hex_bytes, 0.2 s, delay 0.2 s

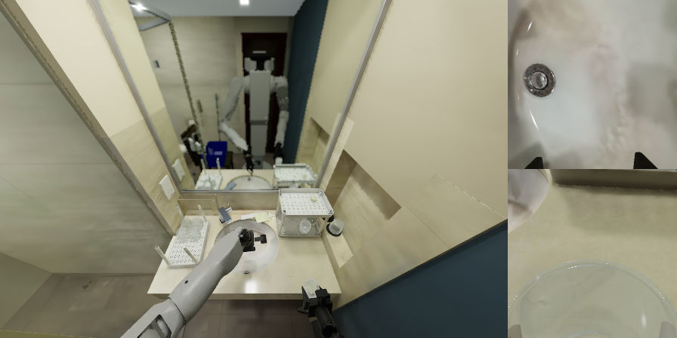R 269 878 187, -10 42 90, 99 1 10, 71. L -23 862 391, 19 95 26, 8 25 -96, 48. Base. Camera 983, 0 61 79, 100 0 0

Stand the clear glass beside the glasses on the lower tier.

8188018098038158025B87D37F182B80D797820761800800800
